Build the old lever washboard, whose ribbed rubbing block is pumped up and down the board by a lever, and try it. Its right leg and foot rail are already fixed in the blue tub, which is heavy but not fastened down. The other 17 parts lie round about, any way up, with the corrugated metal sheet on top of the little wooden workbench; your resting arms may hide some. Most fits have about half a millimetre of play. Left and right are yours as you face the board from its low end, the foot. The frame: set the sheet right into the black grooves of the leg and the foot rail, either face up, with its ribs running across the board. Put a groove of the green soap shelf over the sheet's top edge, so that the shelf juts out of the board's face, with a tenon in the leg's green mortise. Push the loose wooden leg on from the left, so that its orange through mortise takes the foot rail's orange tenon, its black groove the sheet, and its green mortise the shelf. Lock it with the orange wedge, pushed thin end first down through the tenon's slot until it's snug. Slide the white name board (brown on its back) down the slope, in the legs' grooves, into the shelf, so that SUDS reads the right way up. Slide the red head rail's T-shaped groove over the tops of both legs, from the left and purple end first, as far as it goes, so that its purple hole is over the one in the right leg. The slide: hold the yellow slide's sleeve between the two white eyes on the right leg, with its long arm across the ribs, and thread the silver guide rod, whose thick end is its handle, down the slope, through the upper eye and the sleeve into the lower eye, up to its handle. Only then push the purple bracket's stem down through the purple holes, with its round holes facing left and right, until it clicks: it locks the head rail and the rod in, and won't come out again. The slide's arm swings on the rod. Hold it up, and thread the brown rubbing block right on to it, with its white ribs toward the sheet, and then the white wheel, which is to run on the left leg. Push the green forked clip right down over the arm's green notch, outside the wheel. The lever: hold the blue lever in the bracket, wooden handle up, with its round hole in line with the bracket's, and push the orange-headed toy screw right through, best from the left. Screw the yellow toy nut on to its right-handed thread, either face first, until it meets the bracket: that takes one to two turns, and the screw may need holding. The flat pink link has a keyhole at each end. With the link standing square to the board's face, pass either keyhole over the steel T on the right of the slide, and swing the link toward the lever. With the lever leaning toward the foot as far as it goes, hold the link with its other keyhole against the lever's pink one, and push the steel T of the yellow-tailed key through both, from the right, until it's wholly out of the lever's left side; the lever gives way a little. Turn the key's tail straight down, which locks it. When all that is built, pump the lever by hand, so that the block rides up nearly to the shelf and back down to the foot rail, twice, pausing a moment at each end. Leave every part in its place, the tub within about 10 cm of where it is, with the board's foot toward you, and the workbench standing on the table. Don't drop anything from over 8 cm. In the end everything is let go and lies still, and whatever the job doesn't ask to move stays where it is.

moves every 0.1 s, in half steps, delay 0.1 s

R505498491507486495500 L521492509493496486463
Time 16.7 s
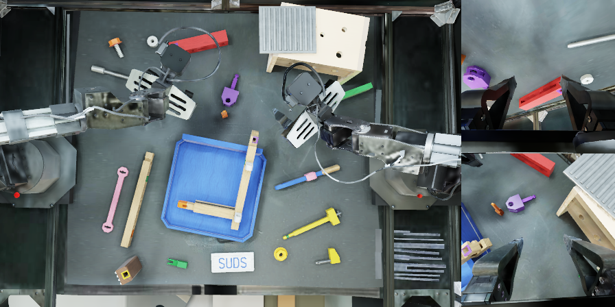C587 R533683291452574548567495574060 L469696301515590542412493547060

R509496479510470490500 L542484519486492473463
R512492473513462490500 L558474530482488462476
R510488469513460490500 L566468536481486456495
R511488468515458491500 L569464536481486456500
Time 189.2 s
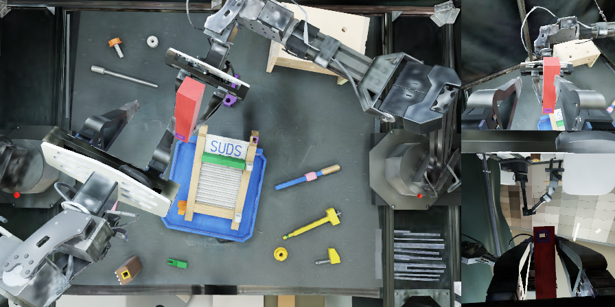C587 R481641268458518411591503458029 L478605269531558575591506458043

R499500504 L523498503
L521498506
L519498505501498498500
L519498505
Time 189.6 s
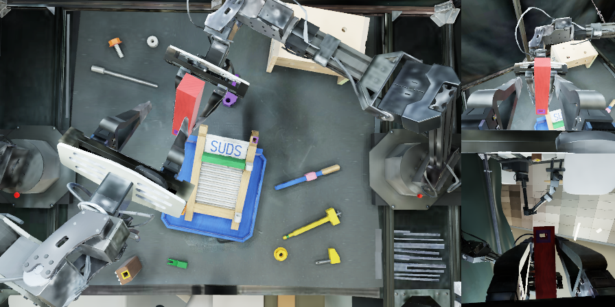C587 R481641268457517411590503457029 L481605269531558575591506458043

L518496507
L511494506
L506494508
L502494507
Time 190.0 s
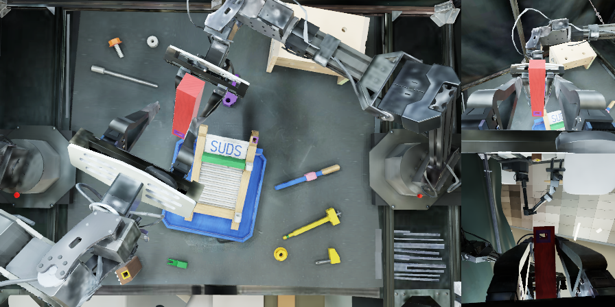C587 R481641268457517411590503457029 L483605269531558576591506458043

L502496507
L502496507
L503496505
L501496506
L499498504
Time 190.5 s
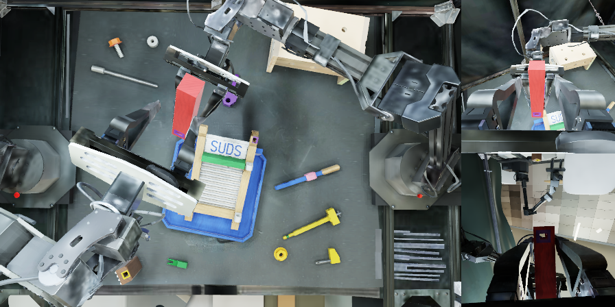C587 R481641268457517411590503457029 L483605270531557576591506459043

hold
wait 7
L505512517
L510524529498502499500
L507524529
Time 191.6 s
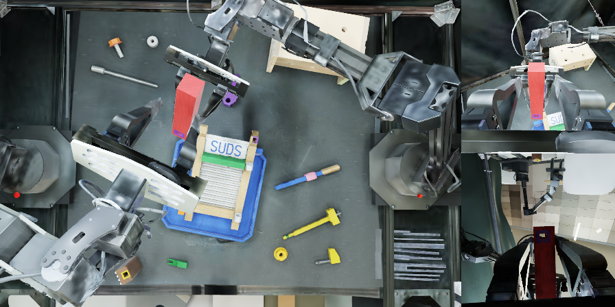C587 R481641268457517411590503457029 L485606272531557576591506458043

L506520528
L506518521
L505518519
L500512513
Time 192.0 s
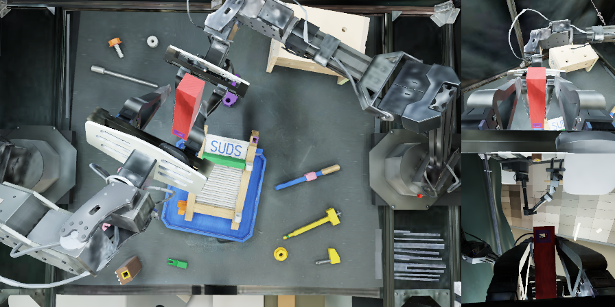C587 R481641268457517411590503457029 L486610277532557575590506457043

L500510510
L501510508
L501512511
L501510514
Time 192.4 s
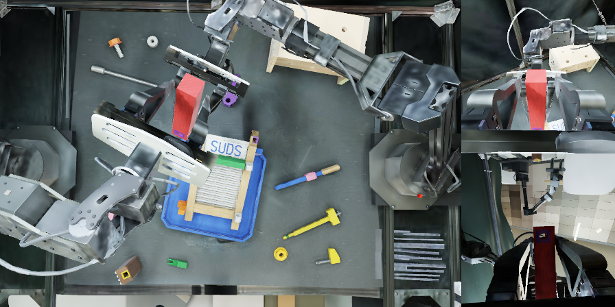C587 R481641268457517411590503457029 L487611279532557575590506457043

L500510513
L499506507
L497504503
L496502499
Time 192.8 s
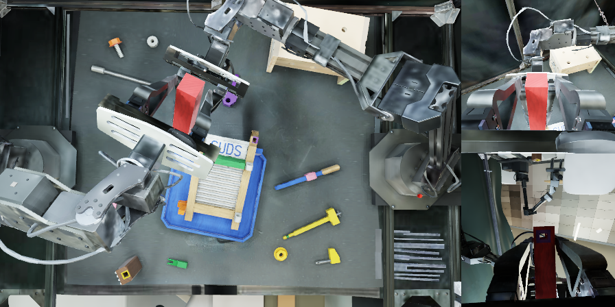C587 R481641268457517411590503457029 L488612280532557575590506457043

L496502499
L494502501
L496500499
hold
hold
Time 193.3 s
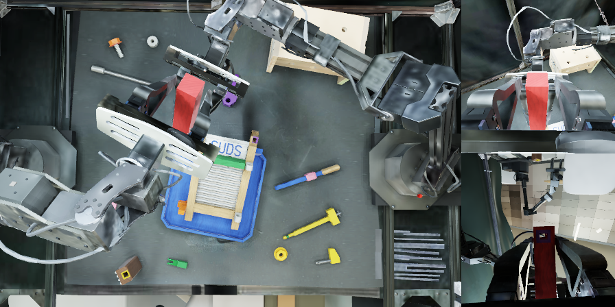C587 R481641268457517411590503457029 L488613280532558575590505458043

hold
hold
hold
L500502500500500500460
L500500500500500500460
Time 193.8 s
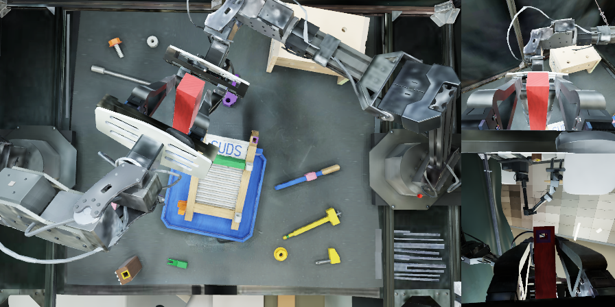C587 R481641268457517411590503457029 L487613280532558575591505458030

L500500500500500500471
L500498500500500500472
L500498500500500500472
L500500500500500500472
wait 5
R500500500500500500514
R500500500500500500511
R500500500500500500509
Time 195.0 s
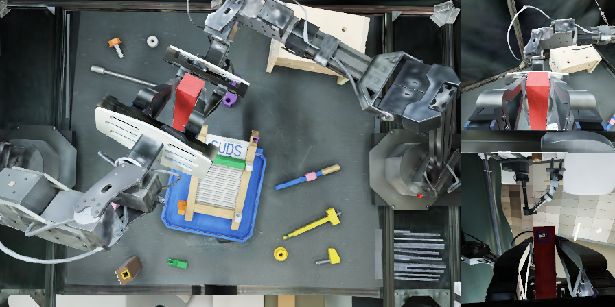C587 R481641268457517411590503457039 L487613280532558575591505458029

hold
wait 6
R514496527
R528492554
R527494558
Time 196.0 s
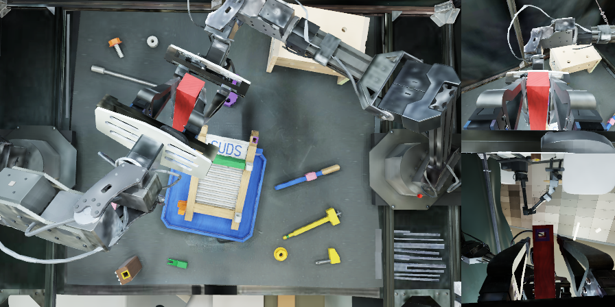C587 R483640271458517411591504458039 L487613280532558575591505458029

R533508548509502505500
R539518524516498508500
R548532492528494513500 L486494501491488492490
R551532469534492518500 L472486503483476483490
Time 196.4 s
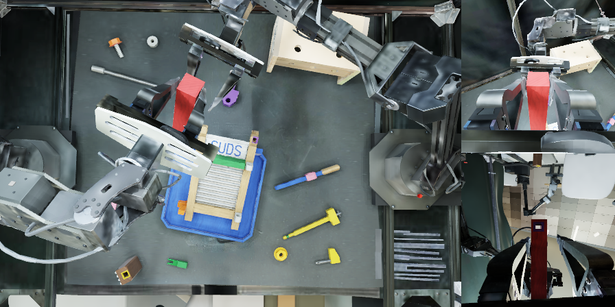C587 R489643277457522412590511459039 L487613280531559575591504459029

R554536456538490520500 L462484502476468478490
R554540453539488522500 L459486503476468475490
R554544453540486520500 L460496501475468474490
R554542453539482519500 L460502501475468474490
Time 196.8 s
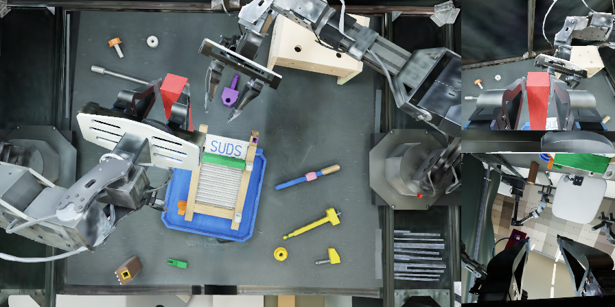C587 R498650272458536417589533469039 L480612280525565572597486479029

R554542456537480518500 L459512503476468475490
R554542459536478519500 L459520500475468477490
R553542463536478519500 L462530500474468478490
R555540465536476519500 L460536501474468478490
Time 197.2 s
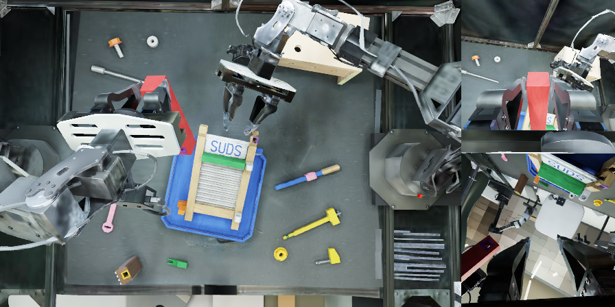C587 R506657266461549422586549488039 L473614280522572566595469502029

R553538466534474518500 L460542501475468480490
R554538469534472518500 L462548500475468480490
R554540472533470517500 L464554499475468480490
R553538473532470518500 L464560499475468477490
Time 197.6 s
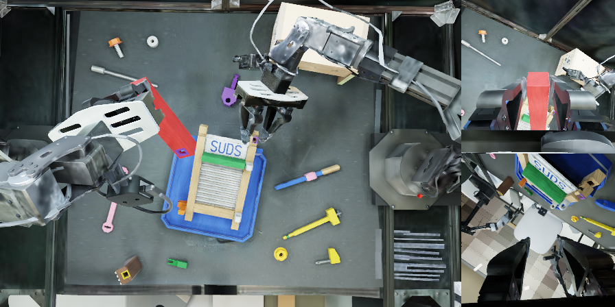C587 R515662262466560428579560513039 L465621281519578559587458527029

R551538475532468518500 L463566501475468477490
R553538476530468517500 L463572498475470477490
R551536479529468516500 L464578499475470480490
R549534481530468514500 L466580498475468480490
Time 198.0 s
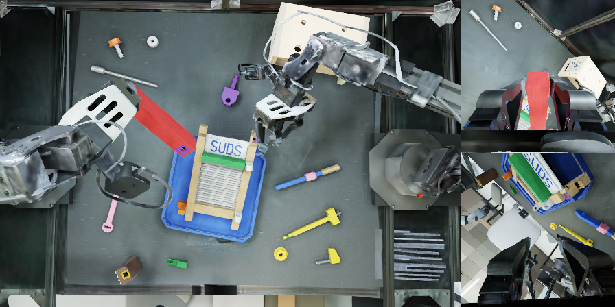C587 R523667259470569434567564537039 L458632281520583552572452550029

R534526487521478509500 L478558498483480486490
R531524487519476508500 L480562499485482487490
R536528488519474508500 L478572498481478485490
R533526488516476508500 L480564499483480489490
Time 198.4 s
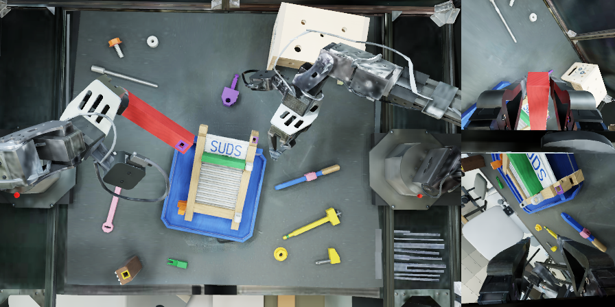C587 R529670258473575440556563554039 L453642281522586546559451564029

R531524487516476508500 L480568499483480489490
R533524488518474510500 L477576499481478485490
R530524488518474507500 L480574499483478486490
R530524491518476507500 L480576499483478486490
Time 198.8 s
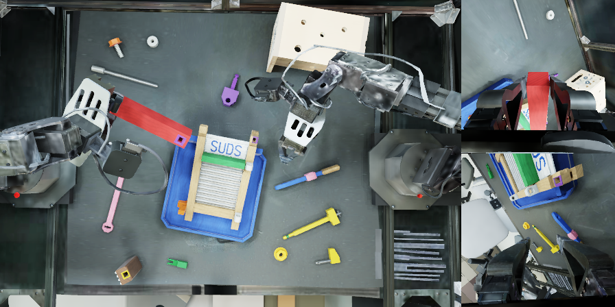C587 R533672257476580445543560567039 L449653281525588541545452576029

R529524493518474507500 L480580496482480488490
R529524493515476507500 L480576499483480489490
R522520492510482503500 L487556500488486493490
R519518492509484502500 L491550498491490495490
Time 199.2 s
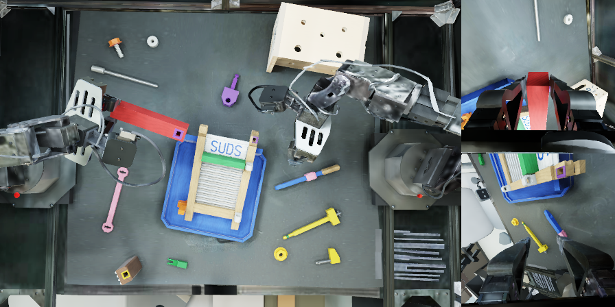C587 R537674257477583449532556577039 L445664281527589536532456584029

R516516493509484502500 L494546498491492495490
R518518494509486502500 L496546499491492495490
R516518493507488501500 L496540499493492496490
R514518493506488499500 L496534499494492498490
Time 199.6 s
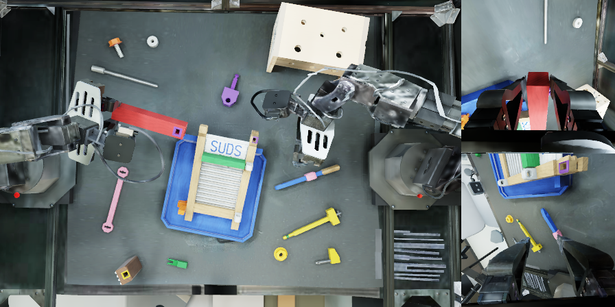C587 R539674257478585452525553581039 L444670281529589534527458587029

R512516495506490499500 L498530499494494498490
R512516495504490498500 L498528499494494498490
R512514495504490498500 L497528500496494499490
R512516495504490498500 L497526500496494499490
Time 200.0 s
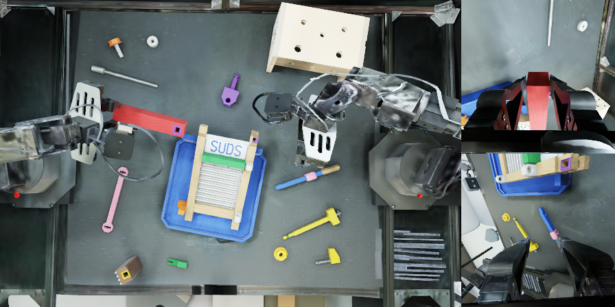C587 R540675257478586453521551583039 L443673281530589534523459588029

R511516493504492498500 L498524499494496501490
R509514495501494498500 L498518499
R508514494500494497500 L500514497
R507512495 L501512498
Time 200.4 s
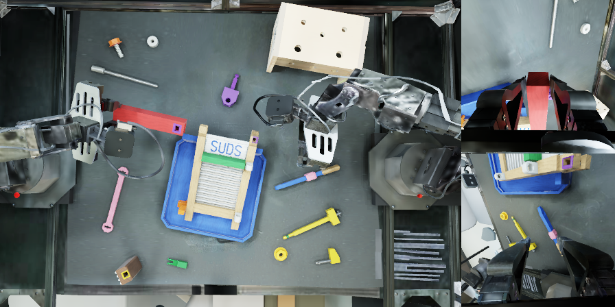C587 R540675257478586454519550585039 L443675281531589533521460589029

R507514495 L500512497
R507514495 L500512497
R505512497 L501510498
R504510495 L500506500
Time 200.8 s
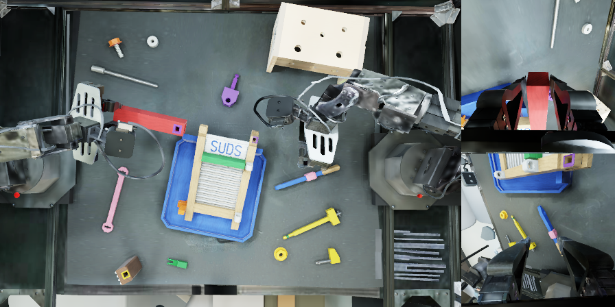C587 R541676256479586454518550585039 L443676281530590532522461589029

R503508497
R501504498
hold
hold
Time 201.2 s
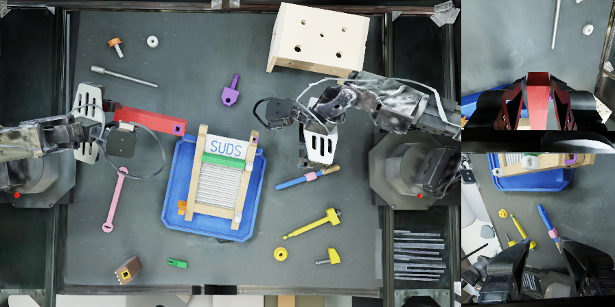C587 R541677256481586453518550585039 L443676281530590532521461590029

hold
R510504500509488505500 L509526502498498496490
R521510499518474510500 L516550503497494495490
R527508499523466516500 L526550506495494496490
R527504499524464517500 L531540507
R524504502523464516500 L522522505
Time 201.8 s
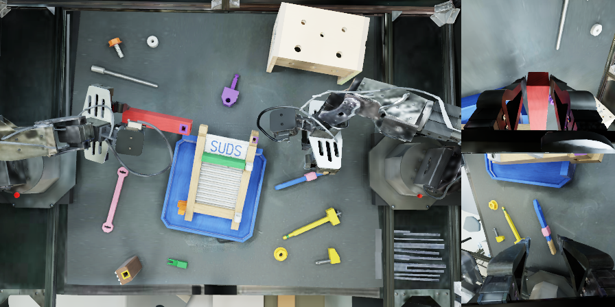C587 R545679256483590460498540591039 L446684281530590531519463591029

R524504502523464516500 L512508502
R523504501523464516500 L504498501
R522502502523464516500 L504496501
R520502501524462515500 L504496501
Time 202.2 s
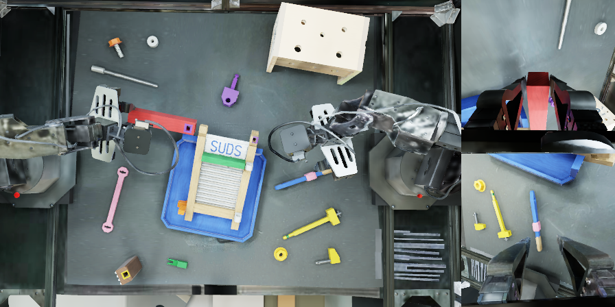C587 R549680256483593468473527593039 L447686282530590530519463591029

R517500501523462513500 L504496501
R514500501521462515500 L503496500
R514500501521462515500 L503496500
R512500502521464515500 L503496500
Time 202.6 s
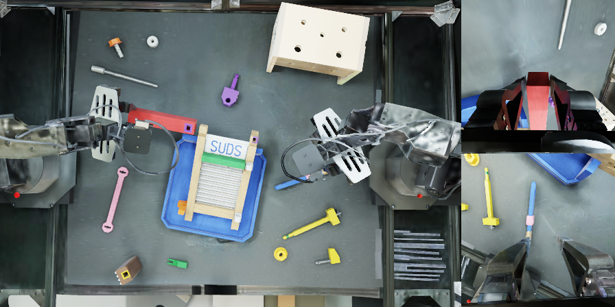C587 R552681257482595477450511586039 L447686282530590531518463591029

R510498500523464513500 L503496500
R508498499521462512500 L503496500
R508496499521462512500 L503496500
R506496499521462512500
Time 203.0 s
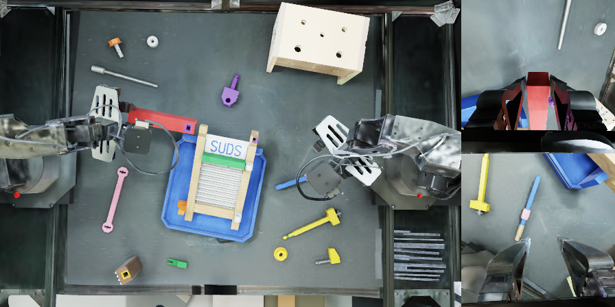C587 R554681257479597484430496571039 L447685282530590531518463591029

R504494498520462514500
R504494495520462514500
R504494495521462512500
R501494496521462512500
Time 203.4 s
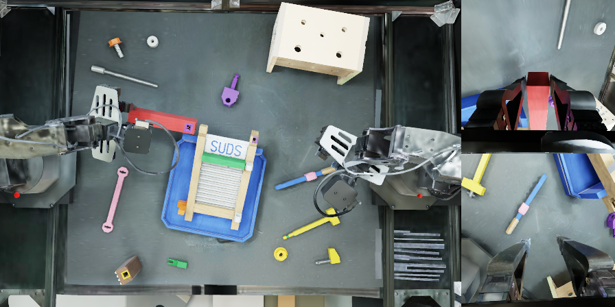C587 R555680256475596491416483551039 L447685282530590531518463591029

R499492494521462512500
R498492493518462512500
R498492490520462511500
R498492490520462511500
